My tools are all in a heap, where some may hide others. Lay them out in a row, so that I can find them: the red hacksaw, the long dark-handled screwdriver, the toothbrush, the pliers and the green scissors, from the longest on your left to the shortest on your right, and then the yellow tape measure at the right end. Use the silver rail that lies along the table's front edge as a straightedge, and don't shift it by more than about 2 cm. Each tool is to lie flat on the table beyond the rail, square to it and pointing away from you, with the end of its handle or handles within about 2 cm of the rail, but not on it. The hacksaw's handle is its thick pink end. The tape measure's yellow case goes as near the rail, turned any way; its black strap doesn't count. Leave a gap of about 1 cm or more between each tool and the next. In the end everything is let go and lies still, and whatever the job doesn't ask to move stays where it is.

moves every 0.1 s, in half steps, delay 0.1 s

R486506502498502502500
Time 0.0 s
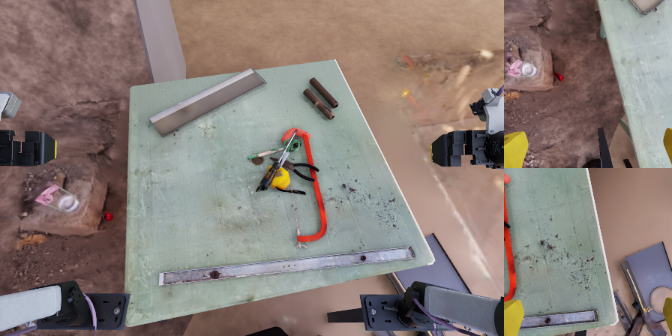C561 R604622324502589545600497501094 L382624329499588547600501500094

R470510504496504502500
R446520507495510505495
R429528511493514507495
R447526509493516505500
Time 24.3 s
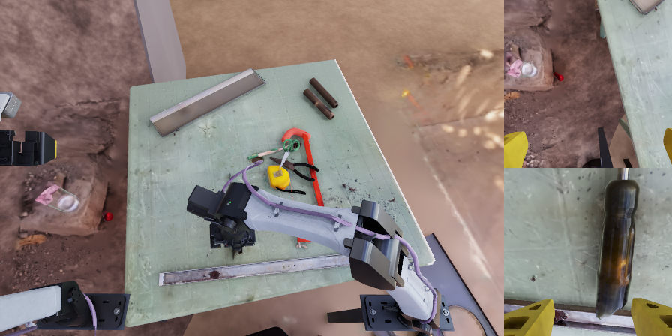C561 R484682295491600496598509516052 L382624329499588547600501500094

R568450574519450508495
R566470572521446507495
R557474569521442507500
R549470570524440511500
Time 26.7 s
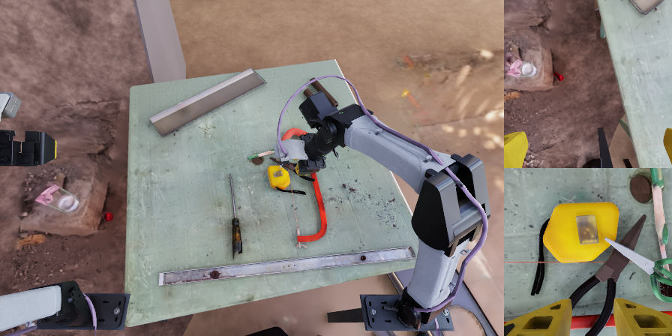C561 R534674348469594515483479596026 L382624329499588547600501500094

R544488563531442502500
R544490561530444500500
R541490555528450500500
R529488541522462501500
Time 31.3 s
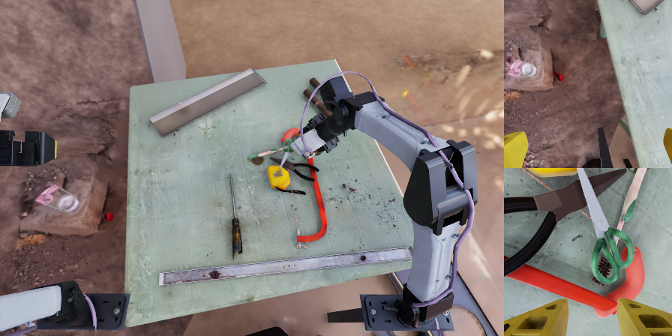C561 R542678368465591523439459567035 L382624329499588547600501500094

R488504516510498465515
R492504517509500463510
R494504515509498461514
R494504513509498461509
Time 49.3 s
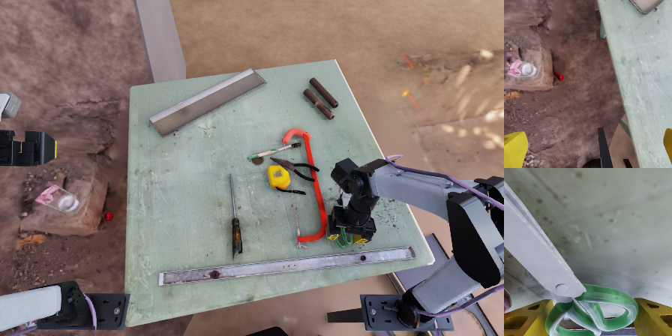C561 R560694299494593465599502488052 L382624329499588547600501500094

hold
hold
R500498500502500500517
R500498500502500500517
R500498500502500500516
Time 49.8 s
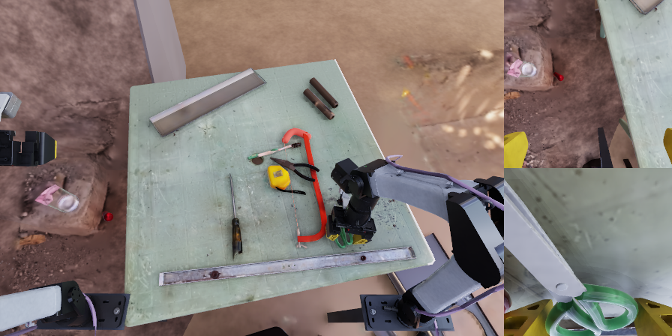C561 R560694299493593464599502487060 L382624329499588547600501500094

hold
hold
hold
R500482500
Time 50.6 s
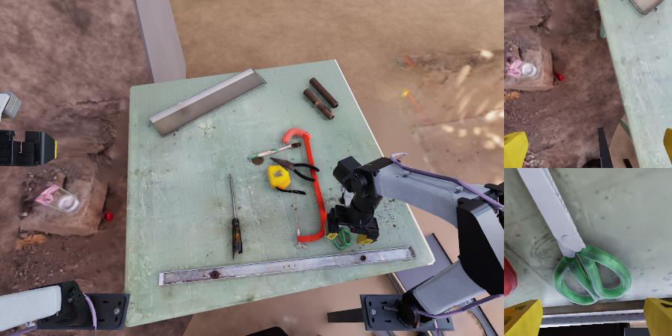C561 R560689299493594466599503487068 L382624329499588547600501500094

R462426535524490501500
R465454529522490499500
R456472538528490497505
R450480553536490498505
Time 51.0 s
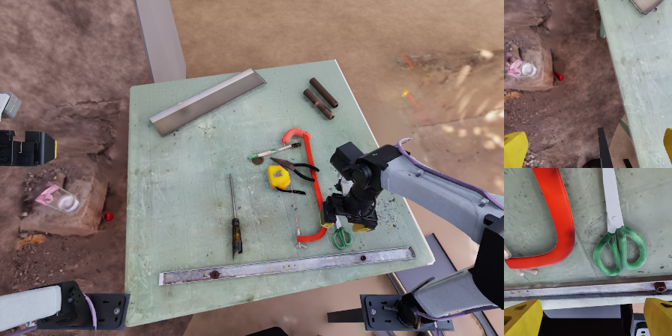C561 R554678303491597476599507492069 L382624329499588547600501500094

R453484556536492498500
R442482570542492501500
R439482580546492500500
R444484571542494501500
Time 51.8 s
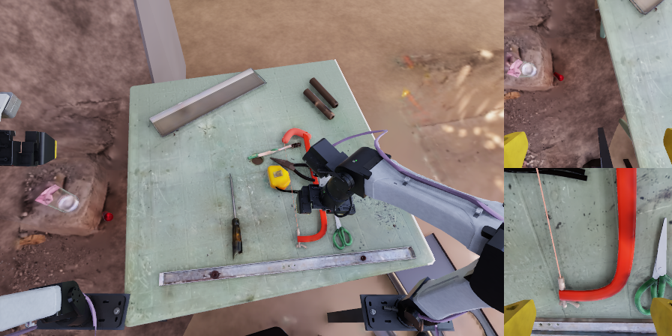C561 R540675314493600506600506505077 L382624329499588547600501500094

R432484585548492498500
R439484578544494499500
R436484581546492498505
R439482578544492497505
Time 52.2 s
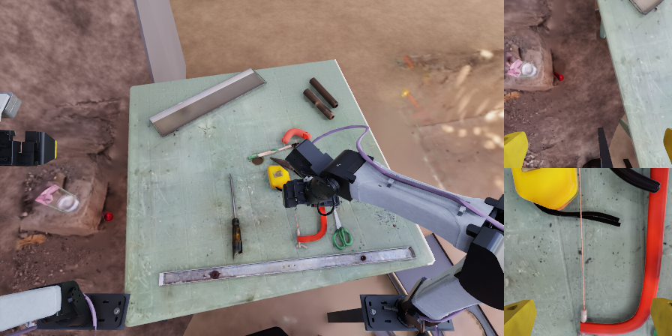C561 R532674321494597523599504510078 L382624329499588547600501500094

R443482574542492497500
R446486569538492497500
R456490564534494498500
R457492560532494498500
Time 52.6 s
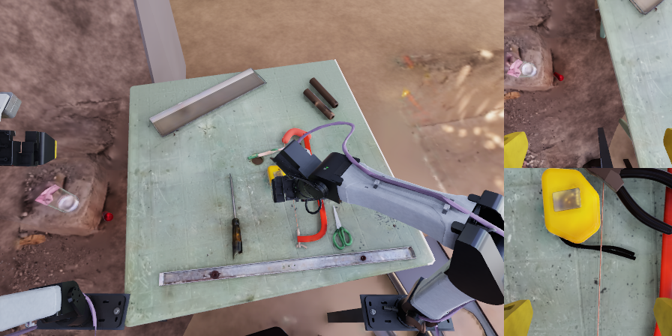C561 R526674327495593536599500514082 L382624329499588547600501500094

R461492555528494499500
R466494549522494499500
R471496544518496502500
R475500539516498502500
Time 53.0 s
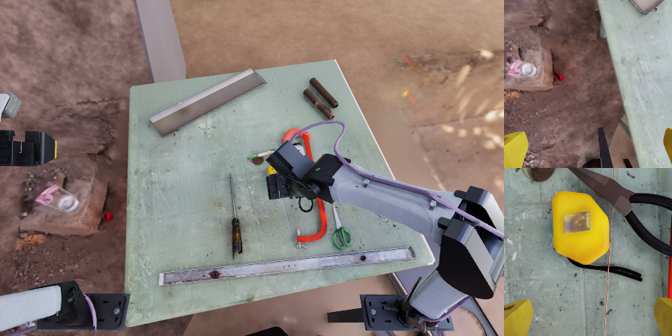C561 R523675331495591542599498516082 L382624329499588547600501500094

R479504539514498500500
R481508539514498500500
R482508534512498500500
R482500533512498500500
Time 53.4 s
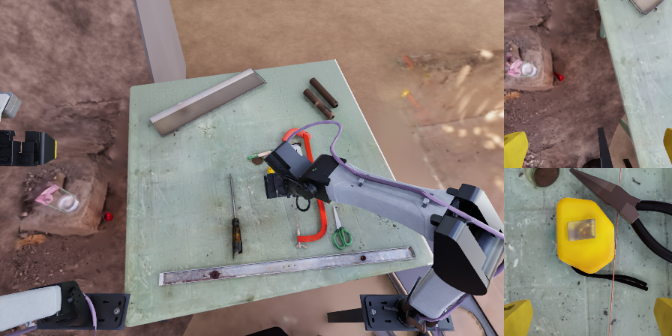C561 R522677333495590544598497517082 L382624329499588547600501500094

R485498528512498500500
R487498526510500501500
R487498526510500501500
R487498526510500501500
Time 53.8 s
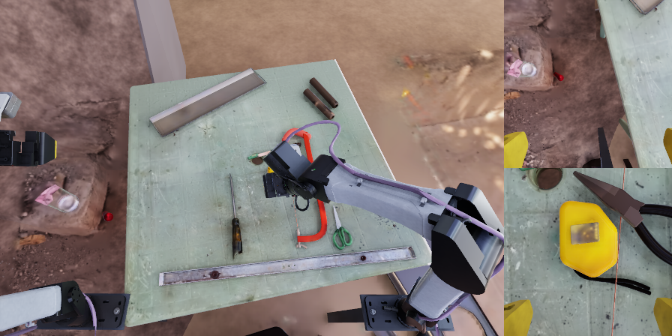C561 R521677333494589544598498518082 L382624329499588547600501500094

R487498526510500499500
R487498526510500499500
R487498526510500501500
R487496524510500501500
R487494524510500501500
R487496524510500501500
R487494526510500501500
R487496526510500501500
R487494524510500501500
R487496524510500501500
R487496524510500501500
R487496524510500501500
R487496526510500501500
R487496526510500501500
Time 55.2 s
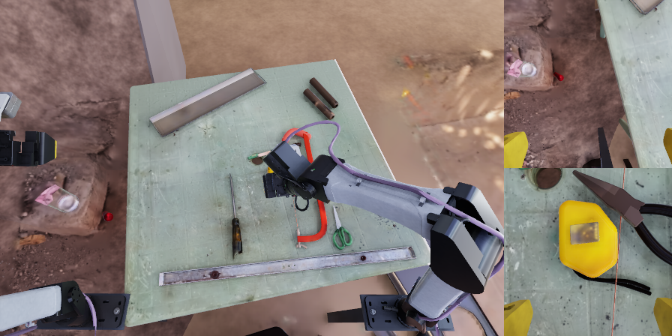C561 R521677333494589544598497518082 L382624329499588547600501500094

R489494522510500501500
R488492520508500501500
R490492519508500501500
R490492519508500501500
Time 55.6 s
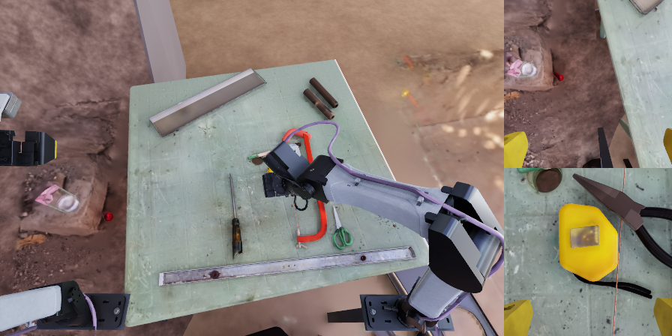C561 R521678334495589545598497517082 L382624329499588547600501500094

R490492519508500501500
R490492519508498501500
R487506526508498501500
R486520534508500501500
R487536542508500501500
R488544546506500499500
R490538546506500501500
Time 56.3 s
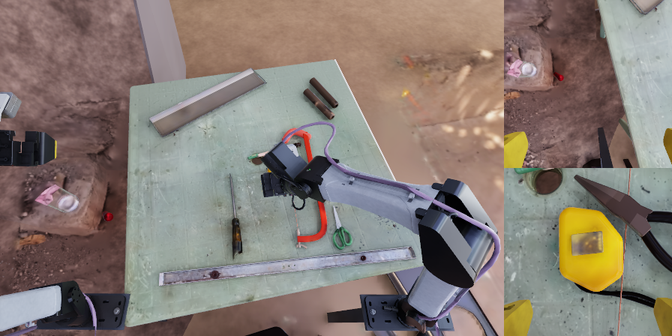C561 R520682336495589546598497517082 L382624329499588547600501500094

R489524538506500501500
R486514534508498503500
R484510532509498505500
R484512532509498505500
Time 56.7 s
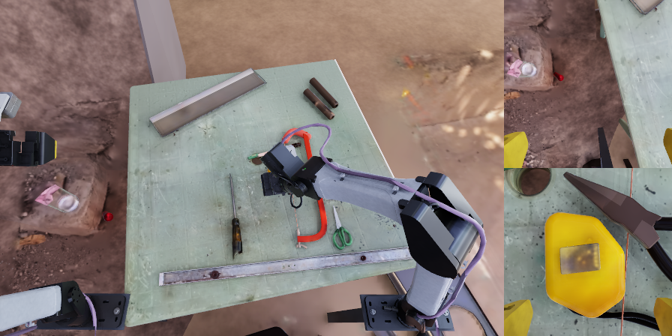C561 R520687339496589545598496517082 L382624329499588547600501500094

R486514530506500503500
R487516528
R487516528
R488512530506498503500
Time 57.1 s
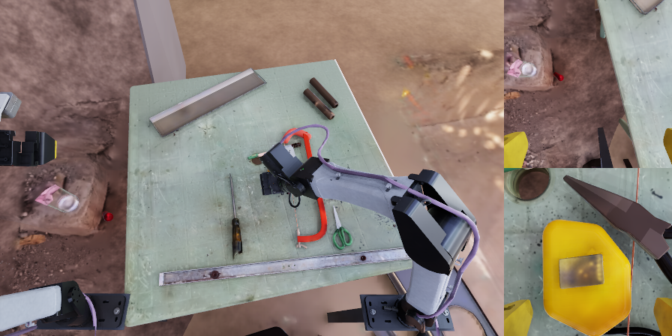C561 R520690341496589546598496517082 L382624329499588547600501500094

R485506528506498503500
R485502524507498505500
R487498522507498505500
R486498520504498503500
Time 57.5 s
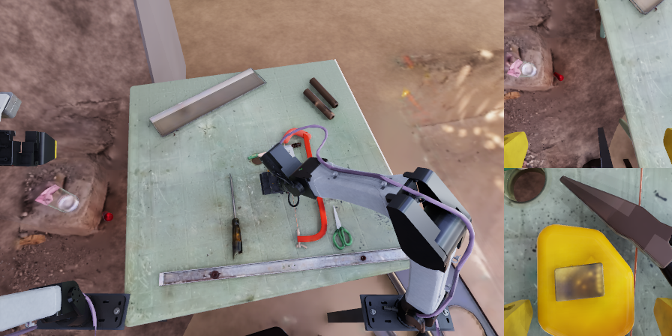C561 R520691342496588546598496517082 L382624329499588547600501500094

R488500518
R490500517
R490500515
R492500515
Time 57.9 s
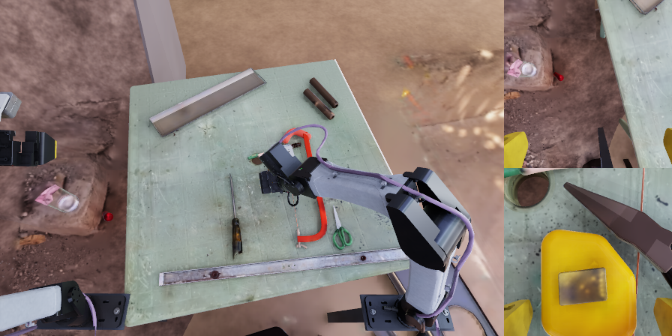C561 R519691343495588547598496517082 L382624329499588547600501500094

R490500513
R490500513
R492500513
R492500513
R492500513
R492500513
R490500513
R492502513
R493502509
R495500507
R495500507
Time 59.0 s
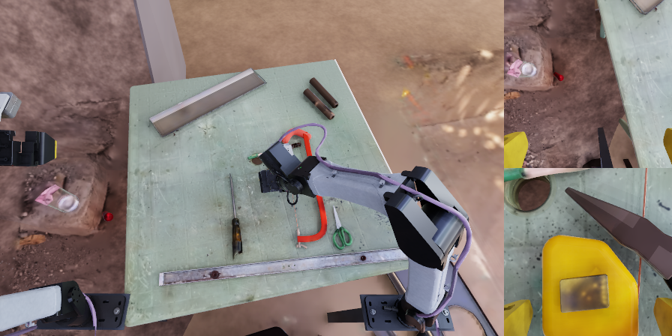C561 R519691344495588547598496517082 L382624329499588547600501500094

R495500507
R495500507
R495500507
R495500507
R495500507
R495500507
R495500507
R495500505
R495500505502500502460
R497498504502500502460
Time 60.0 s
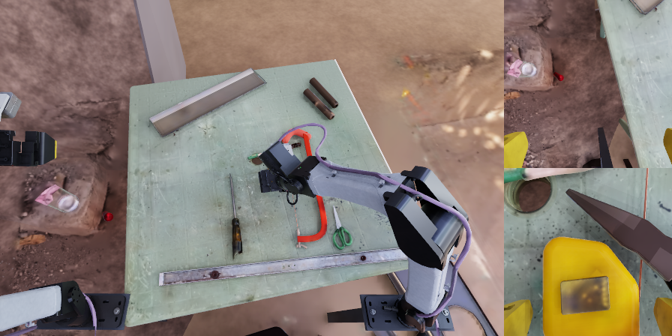C561 R519691344495588547598496517073 L382624329499588547600501500094

R497498504502500502460
R497498504502500502460
R497498504502500502460
R497498504502500502460
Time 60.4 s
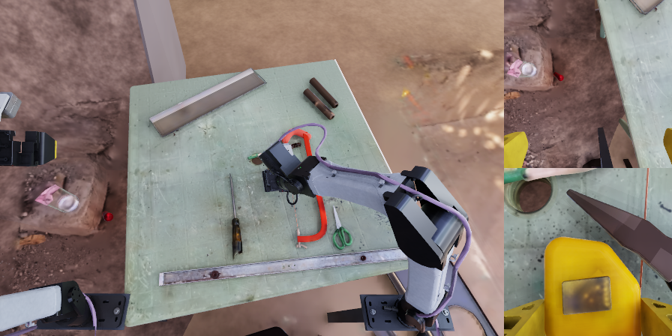C561 R518691344495588547598496517059 L382624329499588547600501500094

R484498502
R472496500
R459496497
R453494494
R452486488
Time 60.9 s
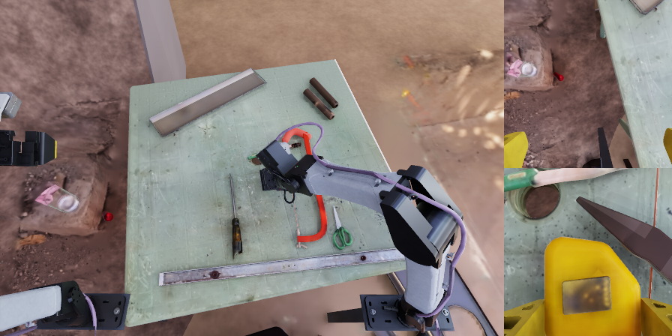C561 R516691345494588548598497518059 L382624329499588547600501500094

R456476485
R472448489
R486422498
R496410502504506501490
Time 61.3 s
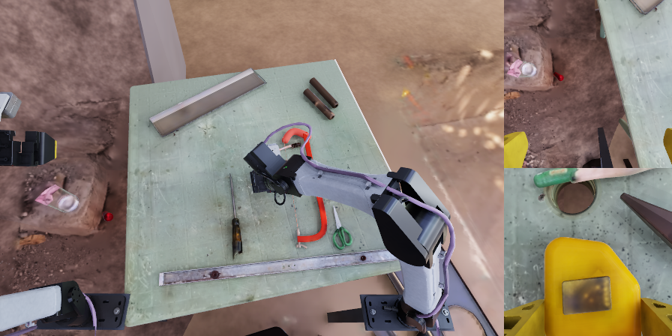C561 R509689343494588546598497519059 L382624329499588547600501500094

R500404502504506501490
R504420498506504501490
R504432498506504501490
R504444500508504503490
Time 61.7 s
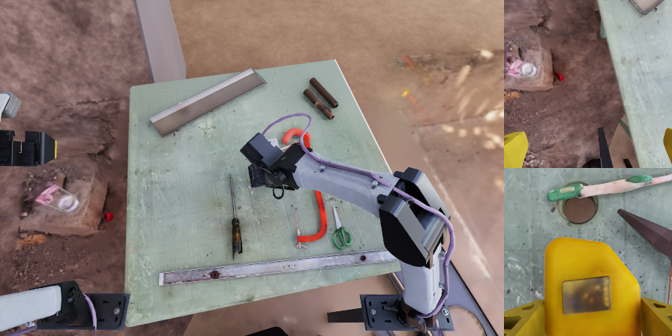C561 R509683343495589545598496519059 L382624329499588547600501500094

R500448502509504505490
R497446504511504507490
R495446507511504507490
R495446507511504507490
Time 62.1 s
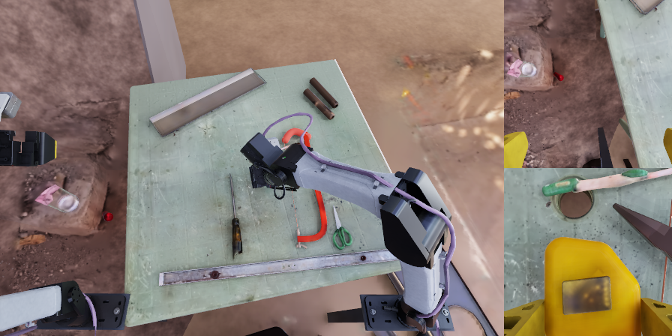C561 R510683342497590544598494519059 L382624329499588547600501500094

R495446507511504507490
R495446507511504509490
R495446507511504509490
R495446507511504509490
R495448507511504509490
R495448507511504509490
R495448507511504509490
R495448507511504509490
R495448507511504509490
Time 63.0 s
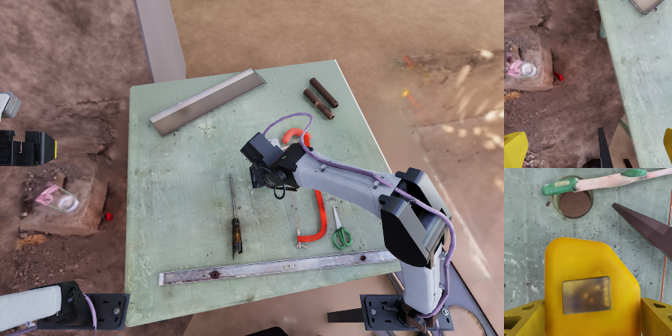C561 R510682342497590543598494518059 L382624329499588547600501500094

R495452507511502507490
R497464504508502503490
R497482504
R498496500
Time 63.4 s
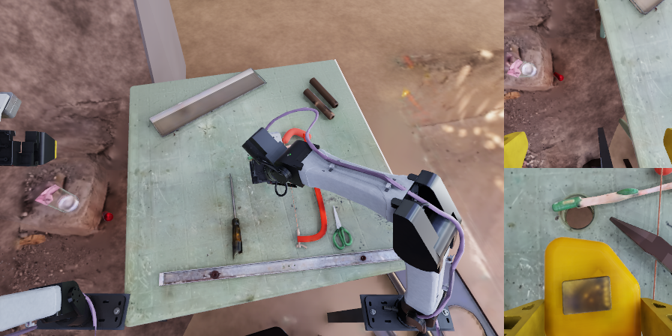C561 R509676343494588547598498517059 L382624329499588547600501500094

hold
hold
hold
hold
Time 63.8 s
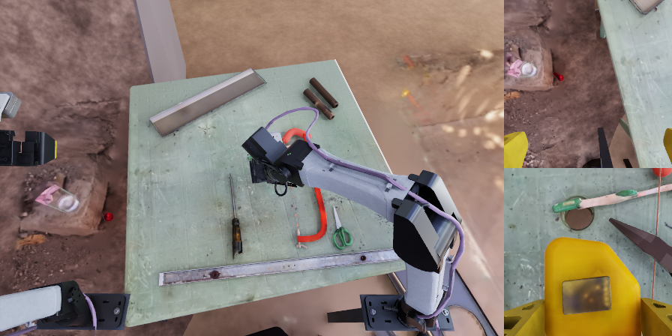C561 R509676343494588547599497517059 L382624329499588547600501500094

hold
hold
hold
R500504502
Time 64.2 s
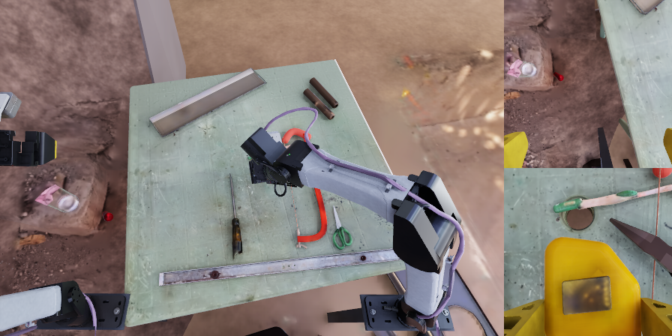C561 R509675343495588548598497517059 L382624329499588547600501500094

R500504502
R500506500
R513506494
R527508487500498500490
R553510473498496500490
R574506463498494500490
R557500473500494502490
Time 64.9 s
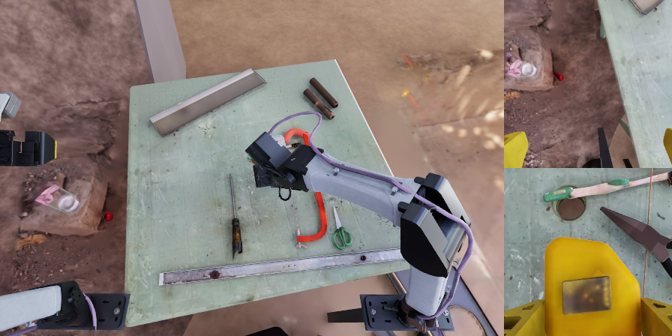C561 R514677339496588547598495517059 L382624329499588547600501500094

R556498479501492506490
R556504477501490506490
R572514463499488504490
R551512473496490502490
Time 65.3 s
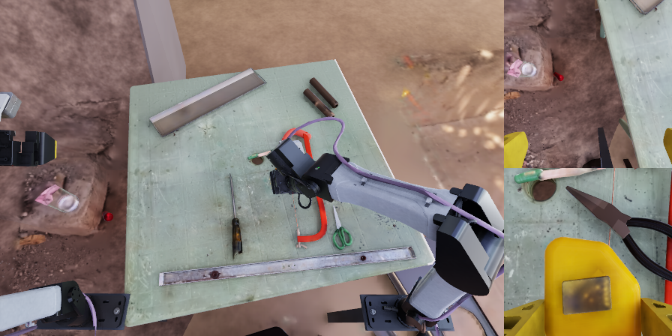C561 R525676335496588548598495519059 L382624329499588547600501500094

R547508474499490504490
R549510472499488506490
R571518457496488502490
R555514469494490503490
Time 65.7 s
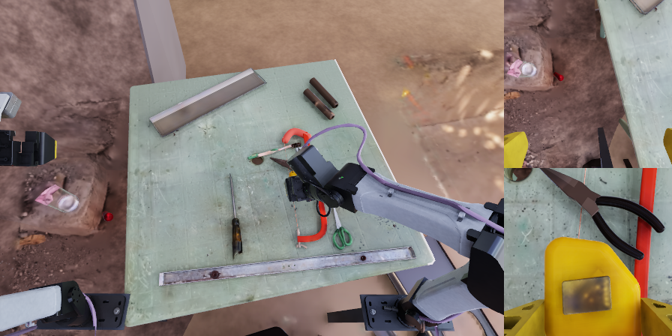C561 R535676330494588548598495521059 L382624329499588547600501500094

R549512472497488504490
R550516467497486504490
R571522453494486501490
R550518466494488501490
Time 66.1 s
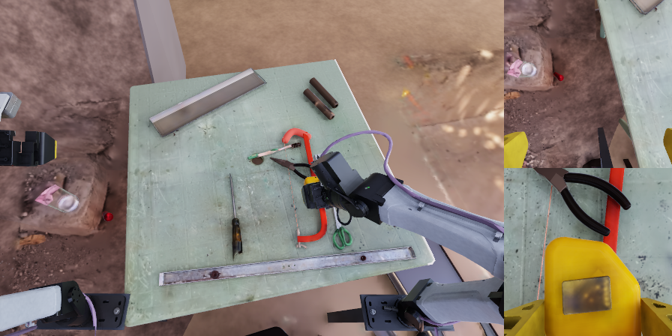C561 R545675325493588548597495523059 L382624329499588547600501500094

R548516466494488503490
R554522461492486501490
R572528449490486501490
R551524459492488501490
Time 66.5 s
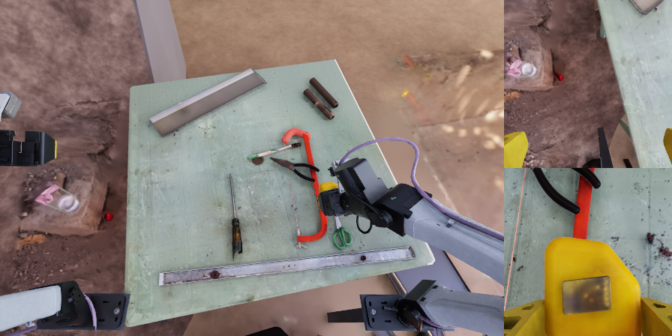C561 R555675321492587548597496524059 L382624329499588547600501500094

R549524458492486501490
R553528453490484499490
R568530445488482500490
R551528455488484500490
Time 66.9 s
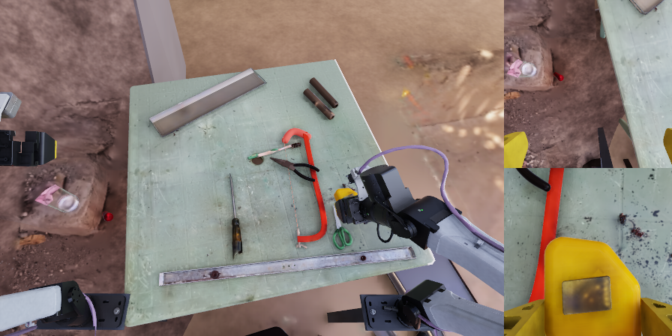C561 R566675316491587549597495526059 L382624329499588547600501500094

R546528452488482501490
R548532448488480501490
R563532440488480501490
R540530451488482501490
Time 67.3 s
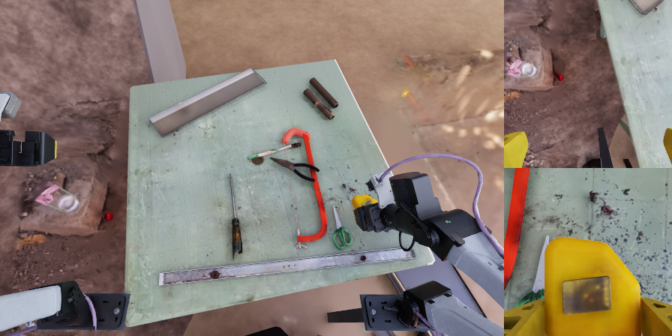C561 R577675311492587548596494526059 L382624329499588547600501500094

R534534451486478504490
R530540450487476506490
R534540451487480506490
R517550460491480505490
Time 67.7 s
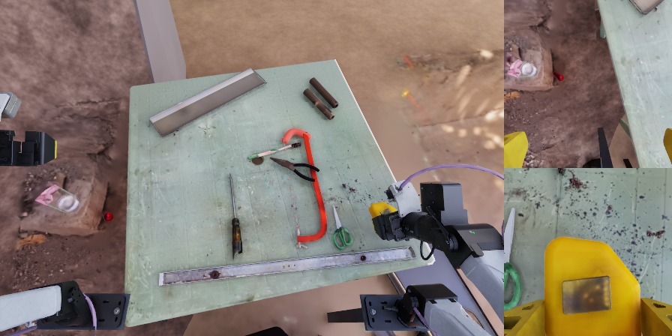C561 R589677306494588547596492527059 L382624329499588547600501500094

R492556471491476509490
R483562476491478511490
R482544488495484511490
R482534500501488512490
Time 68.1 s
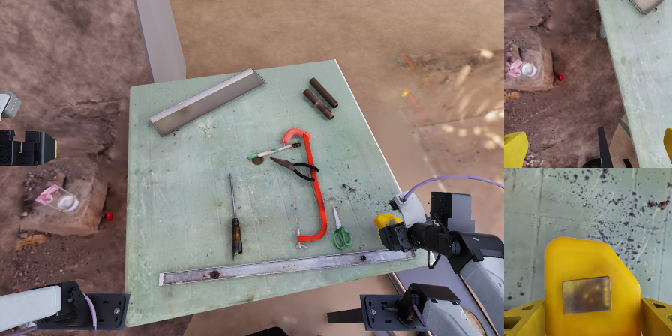C561 R592683301493590542595492532059 L382624329499588547600501500094

R480530504503490512490
R480536501501490512490
R482534498500492512490
R482532498500492512490
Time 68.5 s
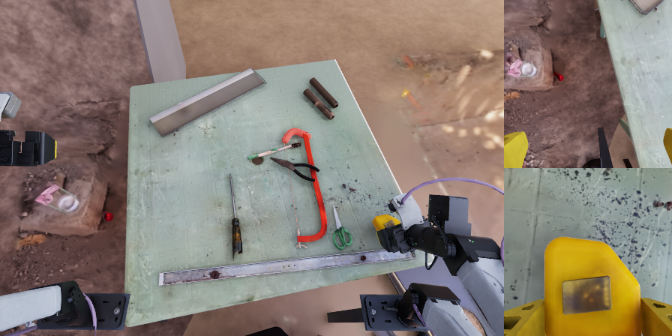C561 R592685302493590544594491533059 L382624329499588547600501500094

R482532498499492510490
R482532498499492510490
R481528496497492510490
R483522496497494510490
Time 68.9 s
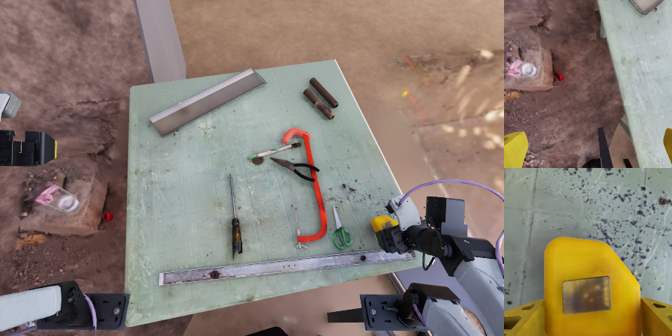C561 R592688302493590544594491533059 L382624329499588547600501500094

R483518496499494510490
R483518496499494510490
R483518494497492510490
R483520492495492511490
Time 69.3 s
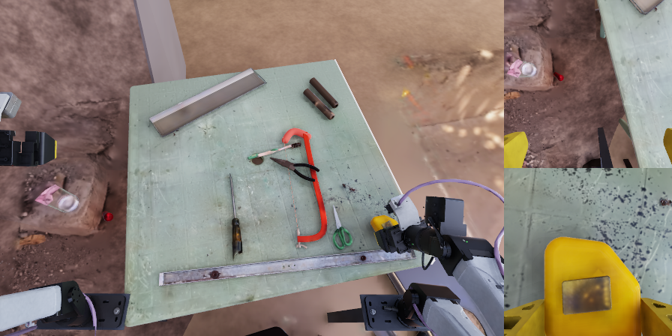C561 R592688303493589544594491533059 L382624329499588547600501500094

R483518492497492510490
R481518492498494512490
R481518492498494512490
R481518492498494512490
R481520492496494513490
R481520492496494513490
R481520492496494513490
R481518492498494512490
R481518492498494512490
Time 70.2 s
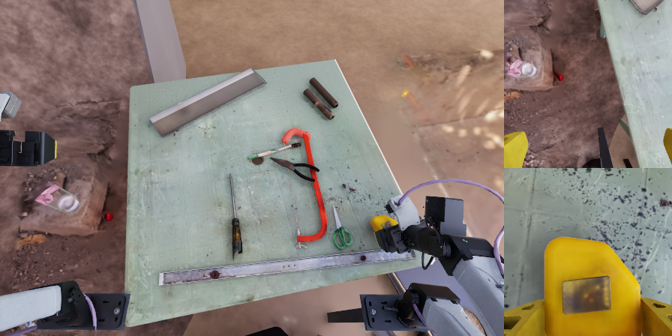C561 R592689303492589544594491534059 L382624329499588547600501500094

R483514492497494510490
R485510496499494508490
R487510496499494508490
R487510496499494508490
R487510496499494508490
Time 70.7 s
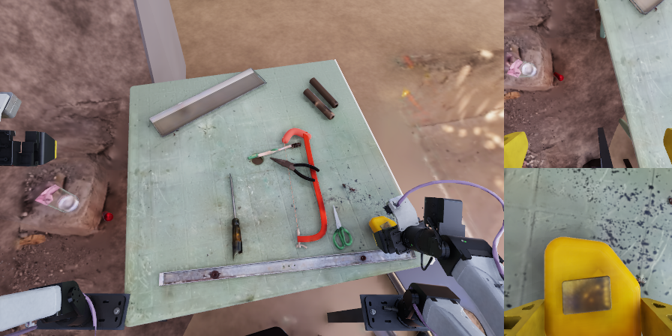C561 R591689302491590544594493534059 L382624329499588547600501500094

R487510496499494508490
R487510496499496508490
R487508496499496506490
R489508495499496506490
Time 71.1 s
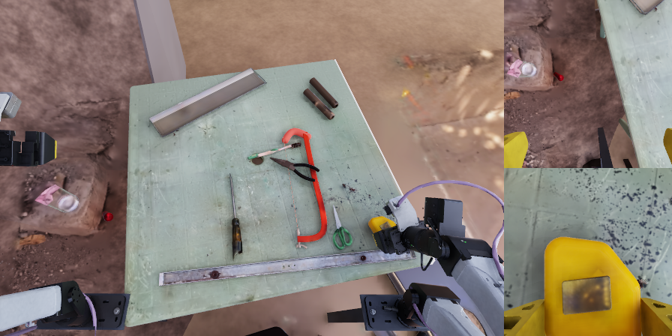C561 R591690302490589544593493535059 L382624329499588547600501500094

R489508495499496506490
R491508495497498506517
R489508495499496506517
R491506495499496504516
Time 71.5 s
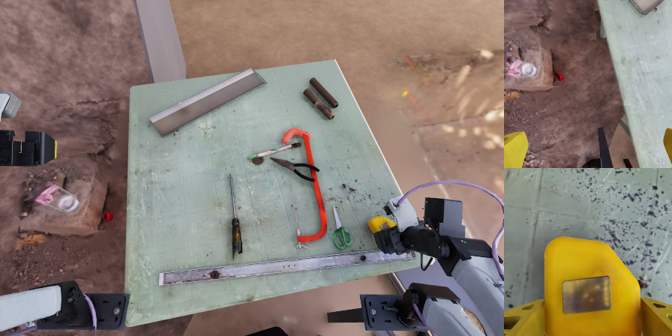C561 R591689302489589544593494535067 L382624329499588547600501500094

R491508493497498504500
R493512489495498505500
R493512489495498505500
R492496487493498505500
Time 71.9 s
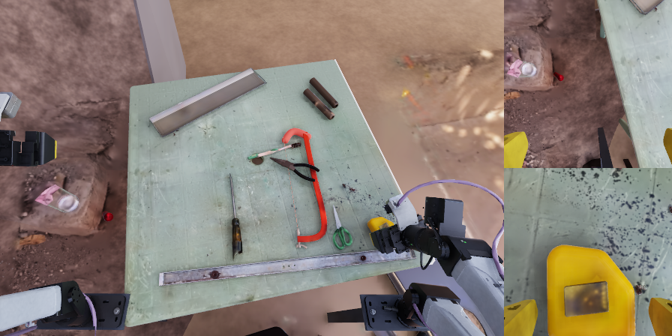C561 R591689303489588546593493535075 L382624329499588547600501500094

R492482487493498505500
R490452487492496503500
R487426490492496503500
R466432502488490500500
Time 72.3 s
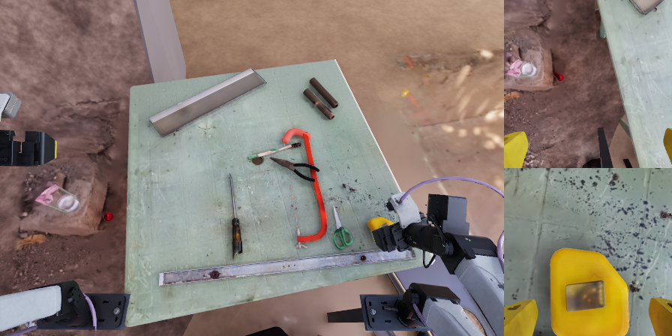C561 R591684304489588546593493535075 L382624329499588547600501500094

R449454510481484496500
R443480511477482493500
R446500519474486489492
R447502527480488486492
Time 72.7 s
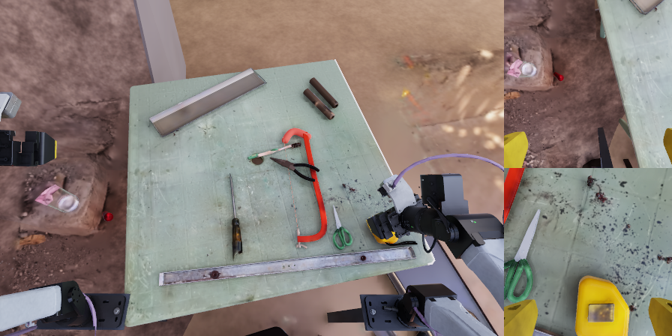C561 R582674310485589544588492547074 L382624329499588547600501500094

R442500537484486484495
R465500527489492489500
R464500531491492489495
R458502533490490487495
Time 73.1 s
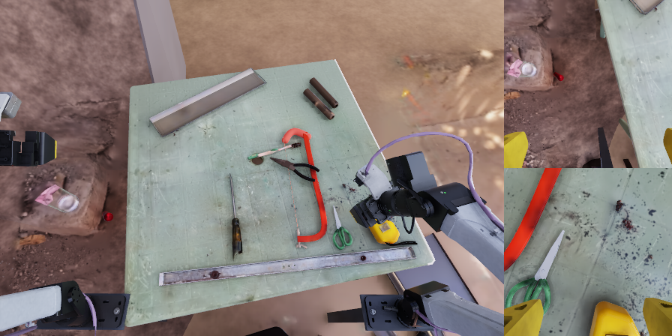C561 R573673316486592536582490556066 L382624329499588547600501500094

R441500546488484485500
R459504527489488489500
R463504525489488489495
R461506525486486486495
